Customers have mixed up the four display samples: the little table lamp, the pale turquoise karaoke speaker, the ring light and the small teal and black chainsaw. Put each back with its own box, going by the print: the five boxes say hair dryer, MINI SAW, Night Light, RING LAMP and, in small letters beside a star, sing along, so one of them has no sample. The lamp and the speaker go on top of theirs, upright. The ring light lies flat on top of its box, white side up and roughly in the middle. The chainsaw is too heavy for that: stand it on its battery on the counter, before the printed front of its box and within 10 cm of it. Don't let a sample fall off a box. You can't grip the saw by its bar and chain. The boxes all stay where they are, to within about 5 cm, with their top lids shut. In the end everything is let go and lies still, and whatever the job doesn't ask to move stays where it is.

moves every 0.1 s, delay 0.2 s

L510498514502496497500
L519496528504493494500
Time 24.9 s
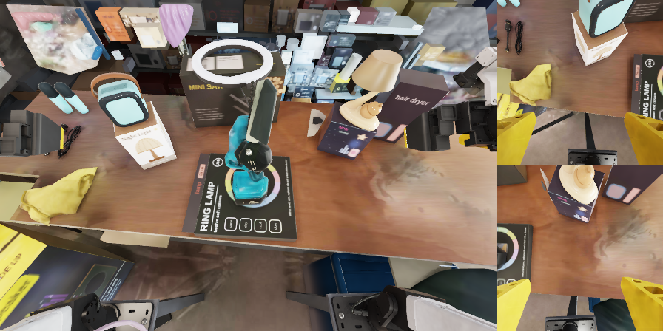C557 R586564305500588548600499501094 L408562301497587549600501504094

L535494544507488488500
L544491551509483484500
L551489554510479481500
L552490554510477479500
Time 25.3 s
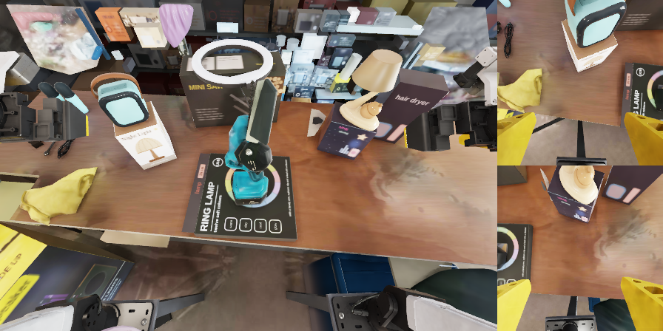C557 R586564305500588548600499501094 L418563312502585552599492509094

L550491555510476478500
L549492554509475478500
L548494553509475478500
L547494552509474478500
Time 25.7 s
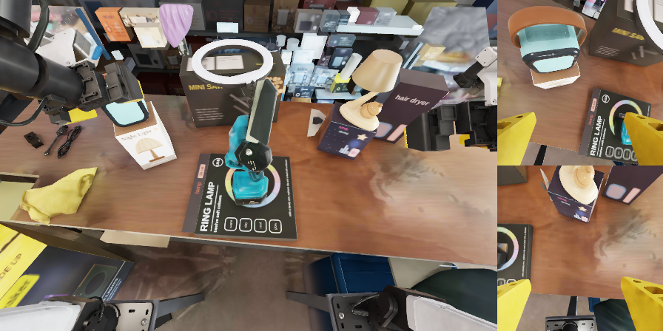C557 R586564305500588548600499501094 L435564329508580559594474523094

L544494549510474478500
L542494547510474478500
L539495547511474478500
L538497548511474478500
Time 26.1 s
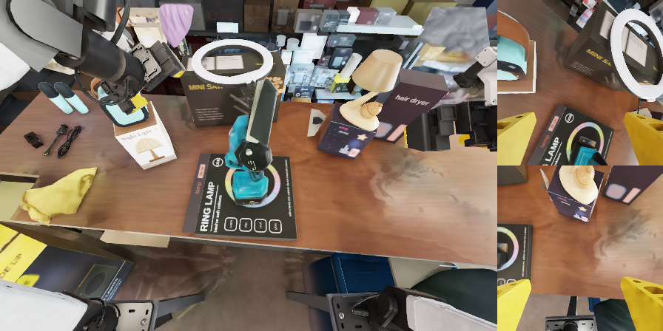C557 R586564305500588548600499501094 L455566348511573568577451541094

L530505547509478481500
L522511547508482485500
L510506531506488490500
L503498515504492495500
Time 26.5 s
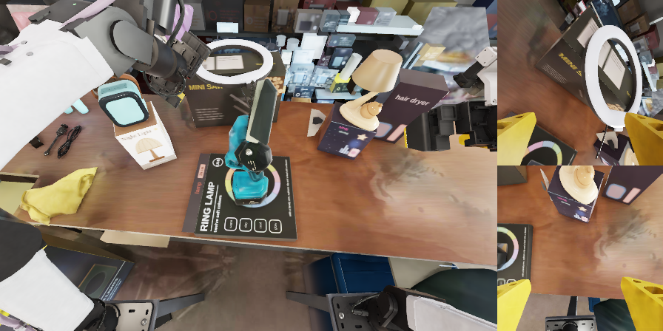C557 R586564305500588548600499501094 L467570363509565576556434550094

L501488505504496497500
L502484504505498498500
L503486503504499499500
L503486503504499499500
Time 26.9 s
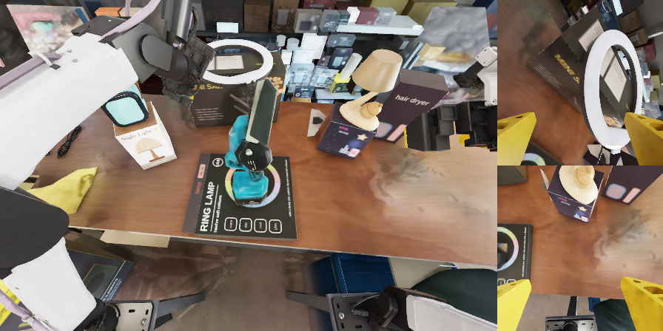C557 R586564305500588548600499501094 L467573366506565576551432553094

L503487503504499499500
L503489503504500499500
L503489503503500500500
L503490503503500500500
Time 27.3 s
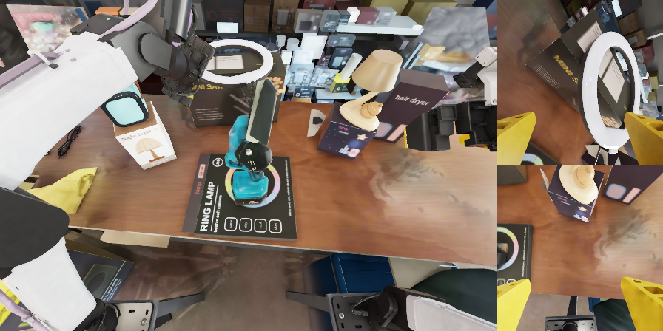C557 R586564305500588548600499501094 L467572367506564577550432553094

L503490502503500500500
L503492502
L503492502
L503492502
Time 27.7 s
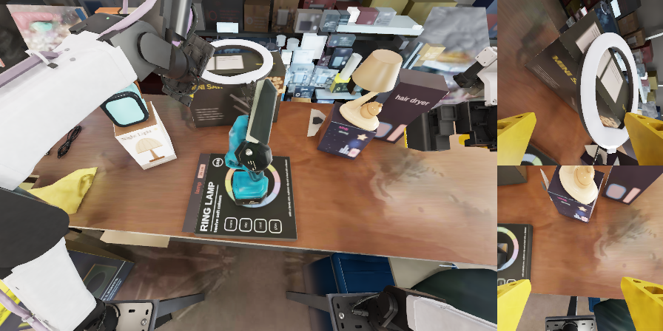C557 R586564305500588548600499501094 L467572367506563577550431553094

L503492502
L503492502
L503492502
L503492502
L502495502
L500498501
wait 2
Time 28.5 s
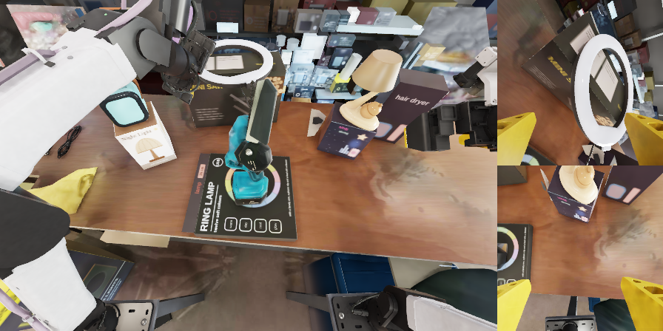C557 R586564305500588548600499501094 L468569367506562578550430551094

L500507509501500500486
L500513518501499500486
L500521525500499501493
L499526528
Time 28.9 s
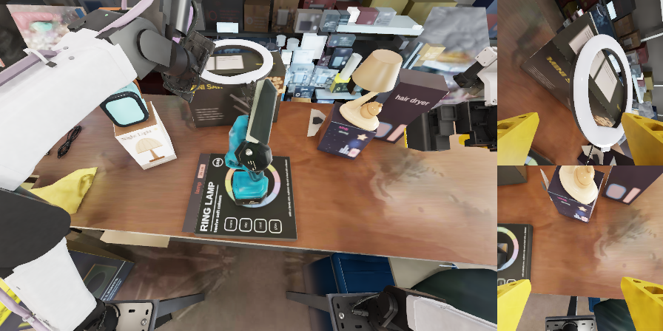C557 R586564305500588548600499501094 L469570369507561579549429550081

L498522526
L495516525
L494510521
L495507518
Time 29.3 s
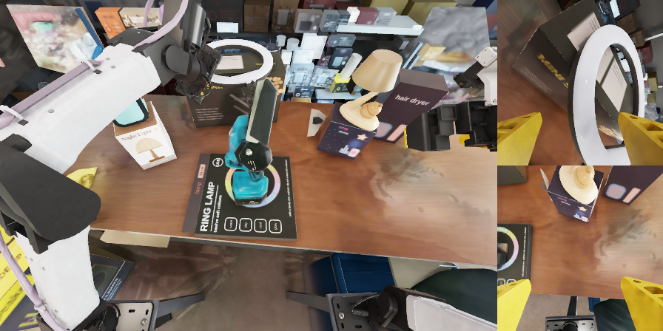C557 R586564305500588548600499501094 L471580377505562578549430552081

L498504509
L500501502
hold
hold
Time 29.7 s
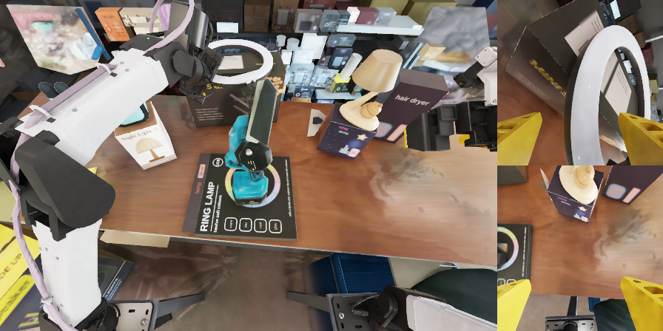C557 R586564305500588548600499501094 L471581380505561579549430552081

L497500499
L497500499
L498501499
L498501499
L498501499
L498501499
L498501499
L499501498
L499500498
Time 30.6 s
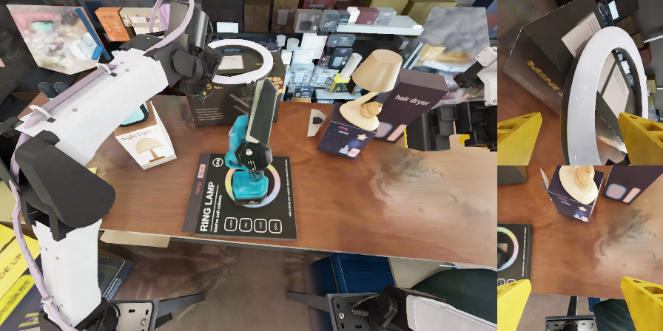C557 R586564305500588548600499501094 L471581380505561579549430551081

L499499499
L499498499
L499498499
L499498499
L499498499
L499498499
L499498499
L499498499
L499498499
L499499499
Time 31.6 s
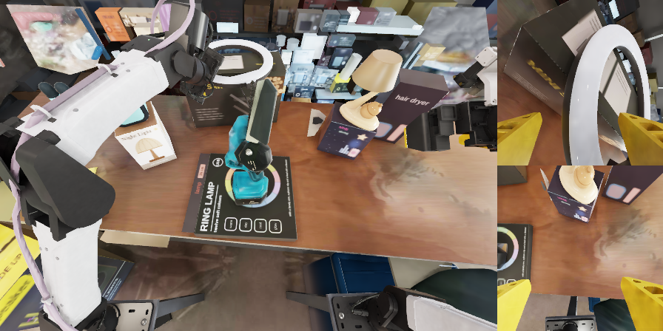C557 R586564305500588548600499501094 L471582380505561579550430551081

L498498499
L499498499
L499496499
L498496499
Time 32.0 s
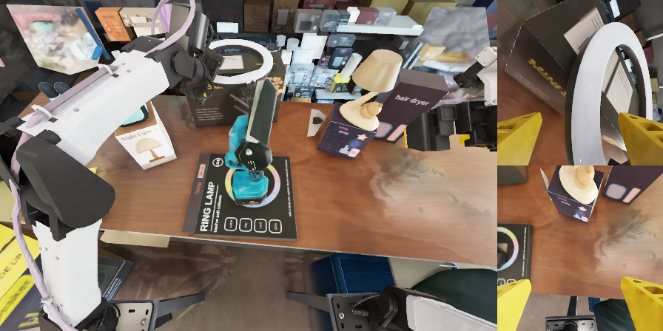C557 R586564305500588548600499501094 L471583380506562578550430551081

L498495500
L499494500
L499493500
L499493500
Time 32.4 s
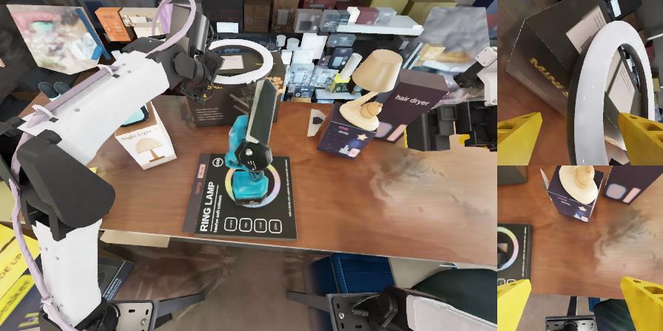C557 R586564305500588548600499501094 L471583380505562578550431552081

L499493500501500499460
L499493500501500499460
L499493500501500499460
L498494500501499500460
L498495500501499500464
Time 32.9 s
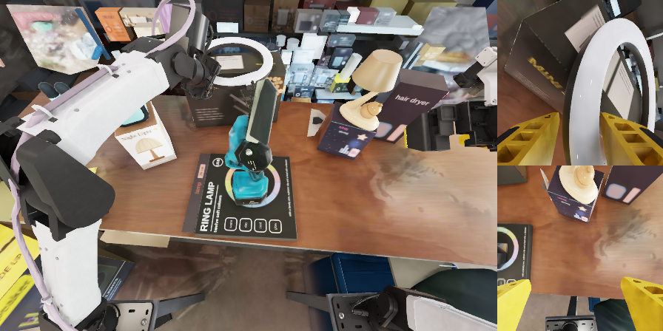C557 R586564305500588548600499501094 L471583380506562578550430551037

L498495500501499500464
L498495500501499500464
L496477493502499499490
L494459487504498498490
L493446482506498497490
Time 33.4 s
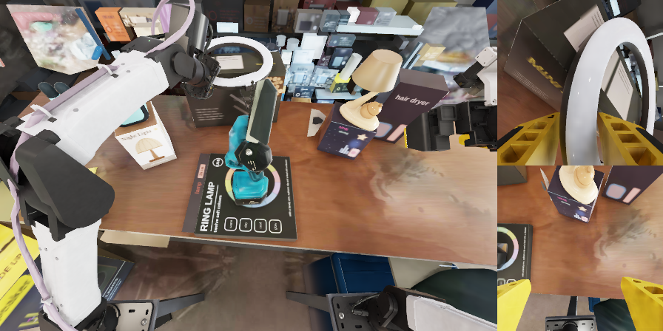C557 R586564305500588548600499501094 L471583380506562578550430551037

L494435483510498496490
L496434486511498496490
L496438486510498496490
L498451491509499497490
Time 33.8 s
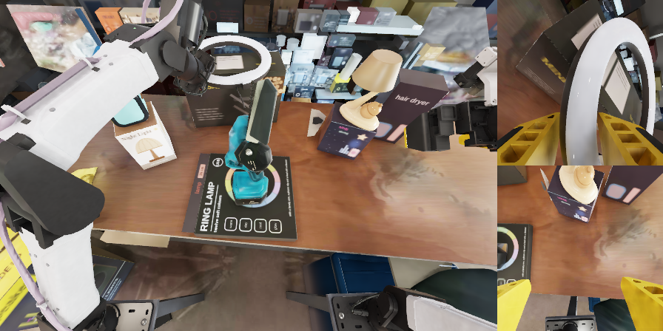C557 R586564305500588548600499501094 L469575374506564577550432553037

L500463495508499497490
L501470498507499497490
L501472499507499497490
L501472499507499497490
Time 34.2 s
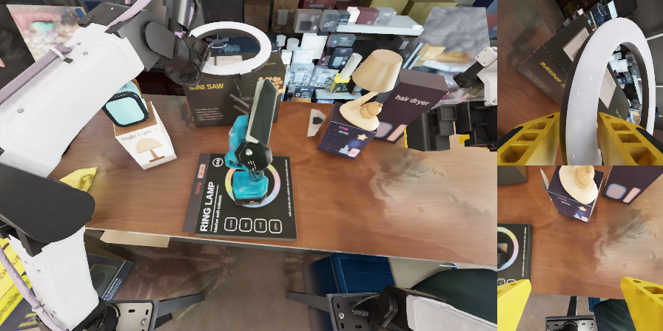C557 R586564305500588548600499501094 L468570372506562578549430552037

L501472498507499498490
L501472498507499498490
L501472498507499497490
L501472499507499497490
L501473498507499497490
L501473498507499497490
L501473498507499497490
L501473498506499497490
L501474499506499498490
L501475499506499498490
L501478499505498498490
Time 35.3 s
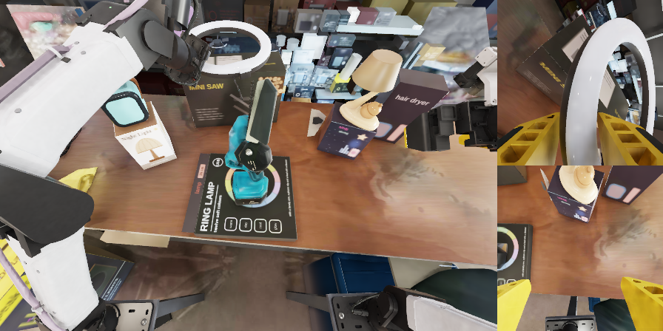C557 R586564305500588548600499501094 L468568372507561579549429551036

L500481499505498498490
L500481499505498498490
L500482500505498498490
L500482499505499498490
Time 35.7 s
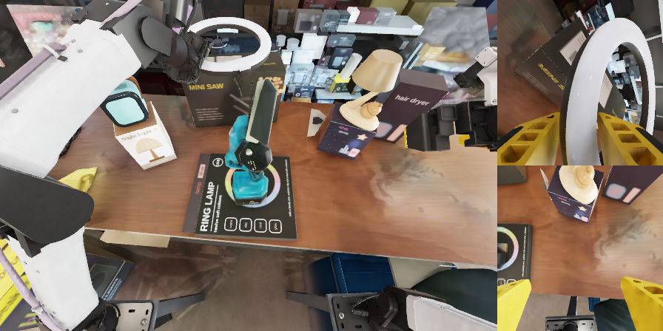C557 R586564305500588548600499501094 L468567372506561579549429551036

L500482499505499498490
L500483499504499498490
L500485499504499498490
L501486499503499498490
L501486499503499498490
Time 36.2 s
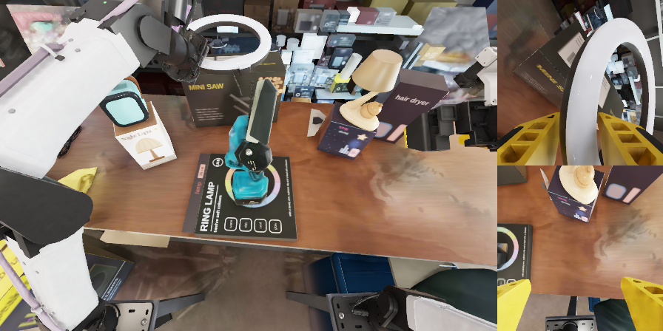C557 R586564305500588548600499501094 L468566372506560580549428550036

R488501500504497503500 L492483489502500498490
R475503500508495506500 L483481479501501499490
R462504497514492510500 L475474461499503499490
R452501494518489514500 L469467452500504499490
R448502490519487517500 L467466445499505499490
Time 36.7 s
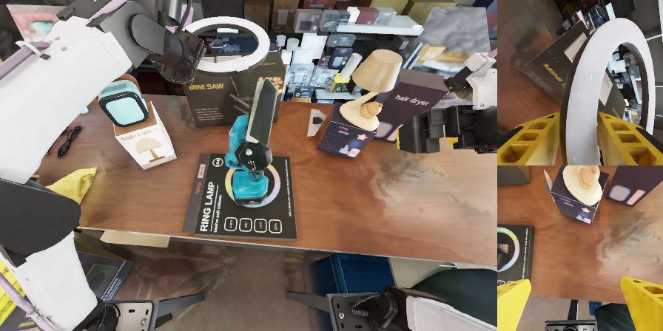C557 R582567307497585553600501505094 L464564366507562579549429551036

R445504489518486518500 L469470443499506499490
R445507488516485519500 L471478445498506499490
R446507487515485519500 L473485446497506499490
R449507486514484519500 L474491447497506500490
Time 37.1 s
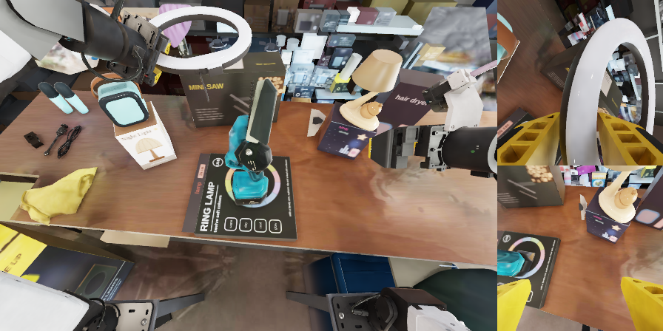C557 R566569306477568570597512521094 L450552347509562578550430550036

R450507484513484518500 L474493447497507500490
R453506484513484518500 L473496445497507500490
R454505485513484517500 L472498444497507499490
R457505485512484516500 L474504445498507499490
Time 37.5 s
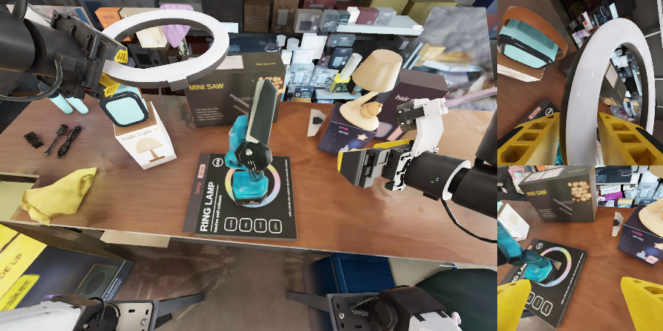C557 R552572304458550576591520537094 L440548330510564576552431551036

R458506484511484515500 L476509447498507499490
R459506483512484515500 L481514454498507499490
R459506481512484514500 L484516461498507499490
R458506480511483513500 L495513480498508498490
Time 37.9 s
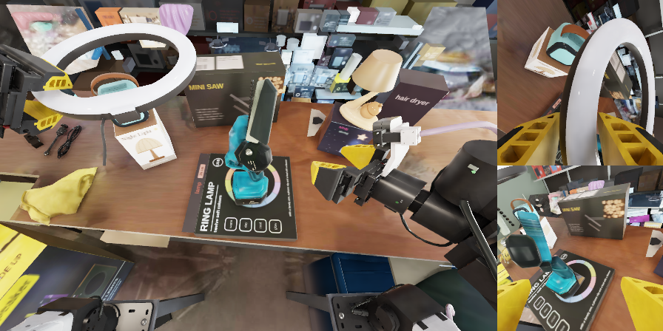C557 R536573301437523574577524559094 L425548308510565576553432551036

R458506481510484512500 L504510494497507498490
R458506490507487509500 L509508504497507497490
R459513500501491505500 L507508505497505497490
R474512504498496501500 L506509505497504497490
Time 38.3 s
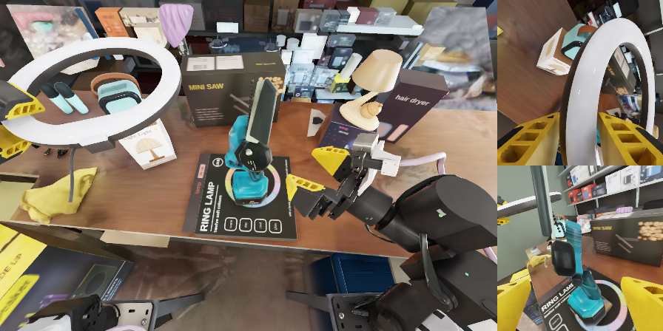C557 R521571296422499562561522577094 L422549301512564576555432548036

R490507503 L505509505496503497490
R500497500 L504507505497502497490
R500495499 L504506505497502497490
R500495499 L504506505497502497490
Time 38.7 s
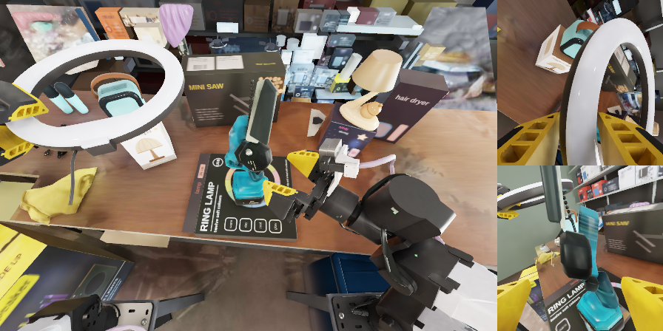C557 R515576297419502559558523578094 L423550301514564575556432548036

R500495499 L504506505497502497490
R500495499 L504506505497502497490
R500495499 L504506505497502497490
R500495499 L503506504497502498490
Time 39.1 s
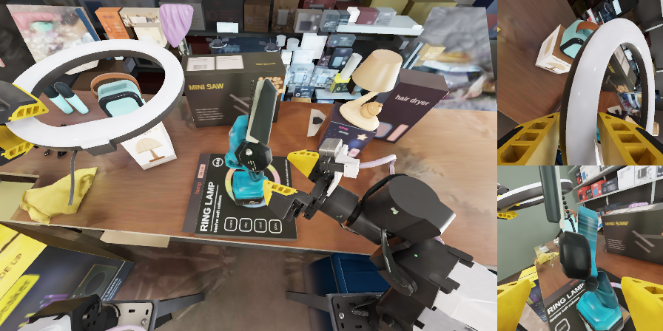C557 R515576297420502559558523578094 L423550301514564575556432548036

R500495499 L502504503
R500495499
R500495499
R500496499
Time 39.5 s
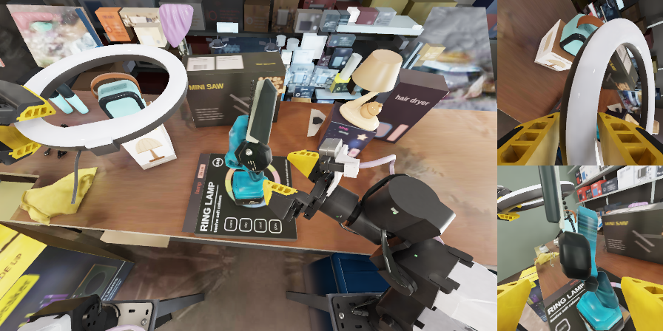C557 R515576297420502559558524578094 L424552302516566573555432549036

R500496499
R500497500
R500497500
R500498500
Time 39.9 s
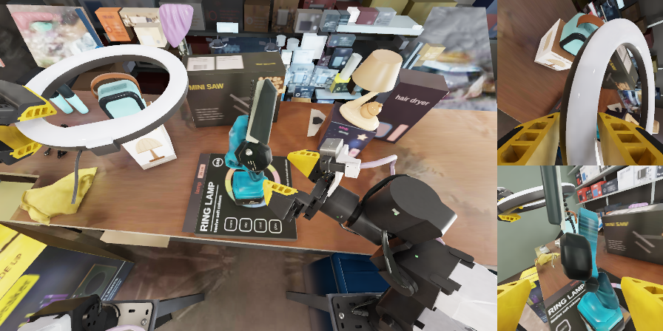C557 R515576297420501560558524578094 L424552302516566573555432549036

R500498500
R500498500
R500498500
hold
R500498500
R500498500
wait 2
R492495505501500501500
R484491511502500502500
R476494518
R473495522
R475496521
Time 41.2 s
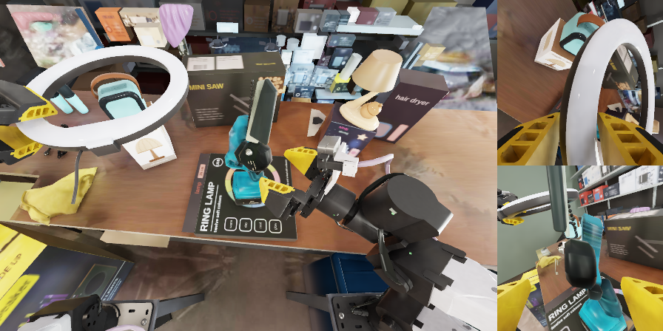C557 R510574299419498559557523579094 L424552303516566573555433549036

R477495520
R481495517
R483496514
R491499509
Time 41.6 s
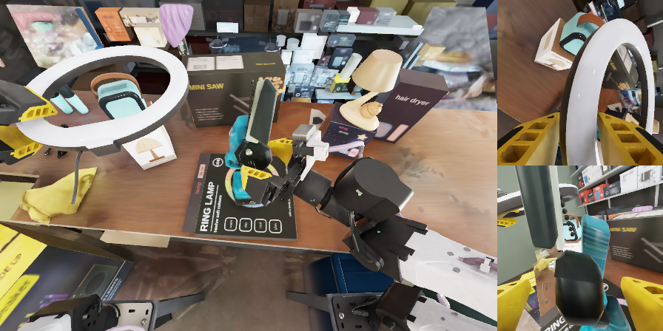C557 R503574305419499559557523579094 L424552303516566573555433549036

R497503506499501499500
R499503504
R499502504
R499502504
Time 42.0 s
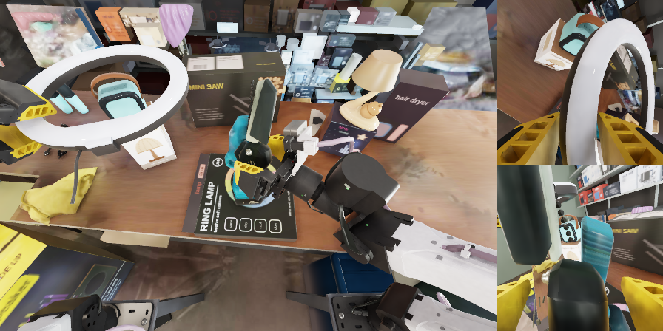C557 R501574306419499559557523579094 L424552303516566573555432549036

R499502504
R499502504
R499502504
R499501504
R499500503
R499499502
hold
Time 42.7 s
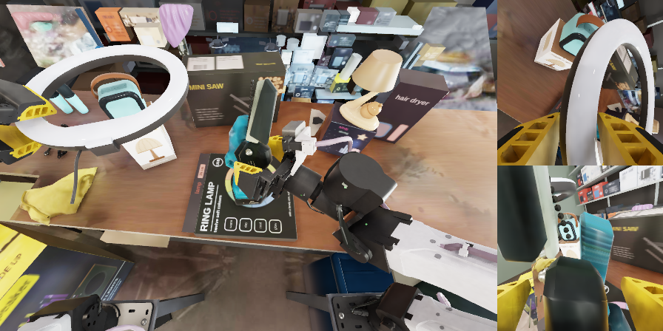C557 R501575306419500559558524578094 L424552303516566573555432549036

hold
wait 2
R500499500500500500460
R500499500500500500460
R500499500500500500460
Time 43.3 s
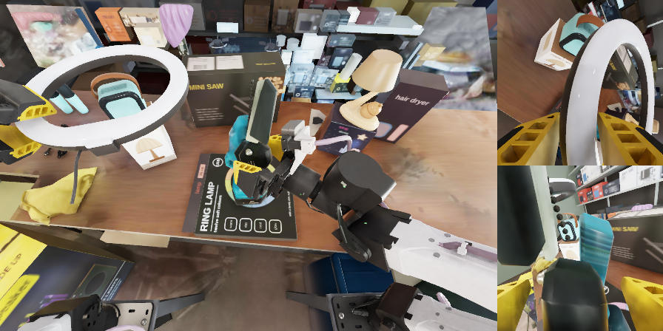C557 R501575307419500559558524578074 L424552303516566573555432549036

R500499500500500500460
R500499499500500500460
R500499499500500500460
R500499499500500500460
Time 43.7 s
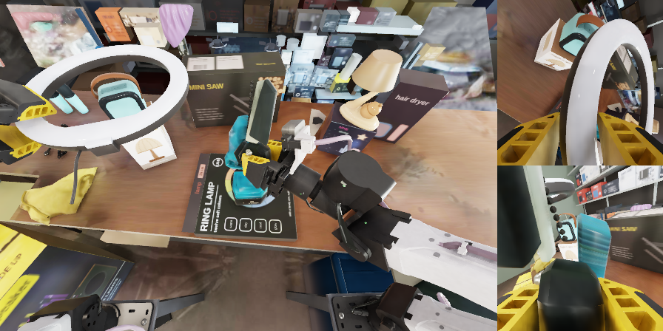C557 R501575307420500560558524578042 L424552303516566573555432549036

R500499499500500500460
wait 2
R501483499504500504490
R501468499508500507490
R502449497513500511490
R504429496517500514490
R506410493522500518490
R508391490527500522490
R511373487526500522490
R513357484526499522490
R517352480526499521490
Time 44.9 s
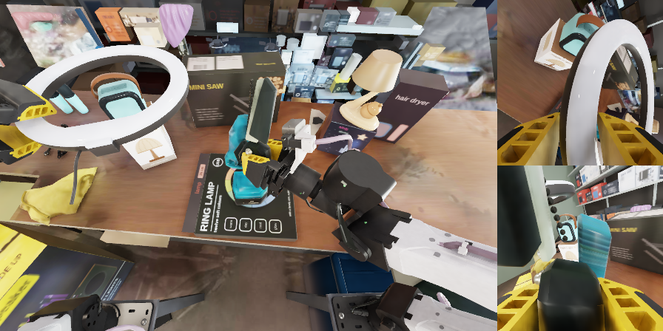C557 R500573308420499560558524578041 L424552303516566573555432549036

R522347474527499523490
R523359473528499523490
R522376473527499522490
R521393474525499520490
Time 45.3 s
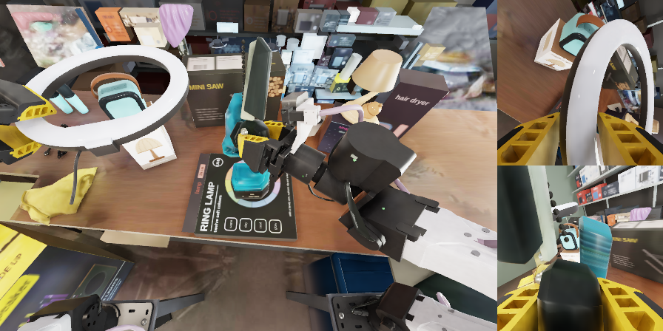C557 R500559309420498560558524578041 L424552303516566573555432549036

R520404475523499518490
R520405475523500518490
R520403475524500519490
R520403476524500519490
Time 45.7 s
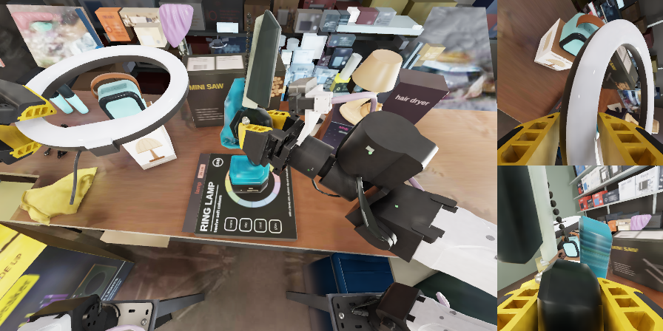C557 R500557309420497560558524578041 L424552303516566573555432549036

R520403476524500519490
R518403487524500518490
R516403498525500518490
R510405515526501518490
R506409530526501516490
R505414538525502514490
